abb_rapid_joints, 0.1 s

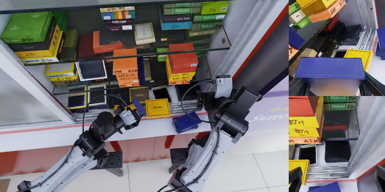R joints -41 40 66 -66 -35 -27, 193 -271 314, 85 2 -53, 3 -100 2, 98. L joints -46 24 22 -10 3 27, 176 35 223, 64 -73 -22, -74 -52 -44, 68. Camera -147 15 896, 50 -2 -87, -5 -100 -1
T_ROB_R: MoveAbsJ [-40.7,39.7,66.3,-66.4,-34.6,-26.9], vmax, fine, tool0;
T_ROB_R: g_MoveTo 98.1;
T_ROB_L: MoveAbsJ [-46.2,24.2,21.9,-10.4,2.6,26.9], vmax, fine, tool0;
T_ROB_L: g_MoveTo 67.6;

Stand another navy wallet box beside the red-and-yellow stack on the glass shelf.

T_ROB_R: g_MoveTo 98.2;
T_ROB_L: MoveAbsJ [-51.8,28.3,21.1,3.7,4.4,38.4], vmax, fine, tool0;
T_ROB_L: g_MoveTo 57.9;
